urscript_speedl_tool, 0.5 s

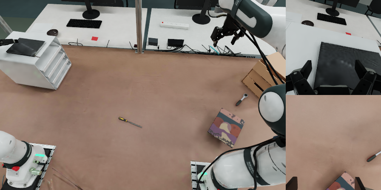R 406 528 636, 6 100 -2, 99 -6 10, 88. L -851 662 836, 30 55 78, 95 -27 -17, 87. Camera 989, 0 84 54, 100 0 0

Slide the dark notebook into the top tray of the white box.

speedl(in_tool([0.000, 0.000, 0.000, 0.00, 0.00, 0.00]), a=5) # right
rq_move(0) # right
speedl(in_tool([-0.001, 0.000, 0.001, 0.00, 0.00, 0.01]), a=5) # left
rq_move(0) # left
